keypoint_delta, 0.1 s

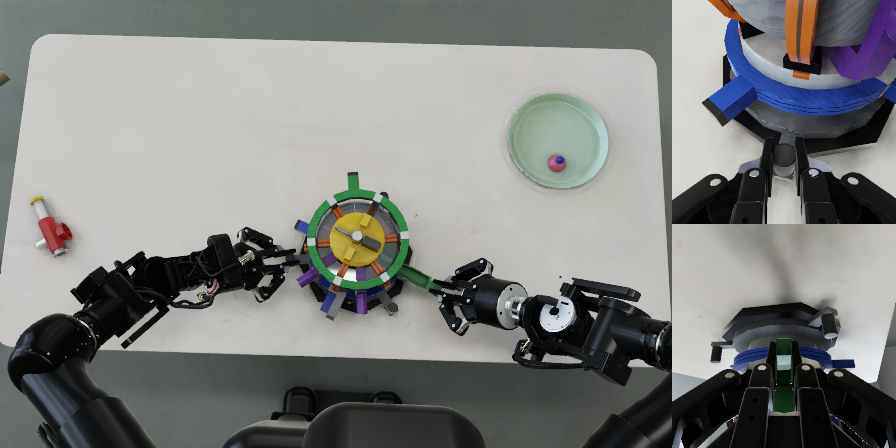R 176 1263 159, -58 77 26, -43 -2 -90, 14. L -83 1312 220, 77 59 25, 31 0 -95, 18. Camera 1358, 0 98 21, 100 0 0

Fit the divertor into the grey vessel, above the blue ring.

R497500501494499488506500513 L500500500499500504502500495
